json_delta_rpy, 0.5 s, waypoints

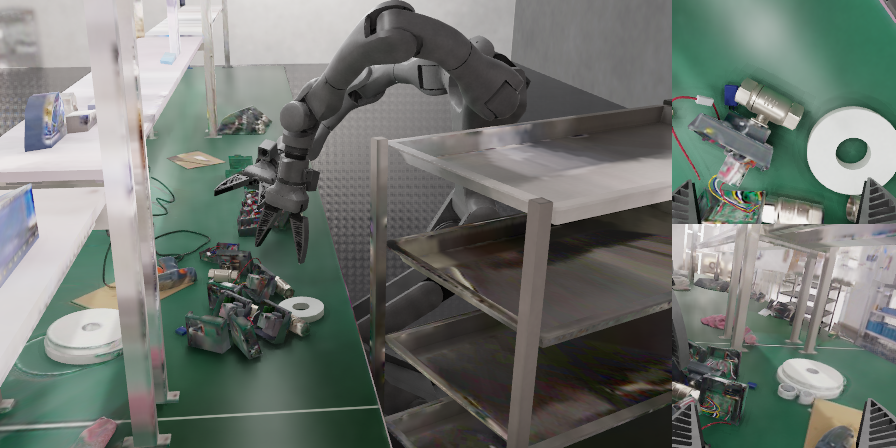R 603 -122 196, 44 88 -17, 89 -41 21, 119. L 498 127 140, 18 3 -98, -78 62 -13, 119. Camera 528 1787 815, -9 -93 -34, -99 10 0

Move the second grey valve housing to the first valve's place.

{"right": {"position": {"x": 0.1, "y": -0.1, "z": -0.1}, "grip": 1.00}, "left": {"position": {"x": 42.9, "y": -44.6, "z": -30.4}, "rotation": {"roll": 6.1, "pitch": 4.5, "yaw": -28.1}}}
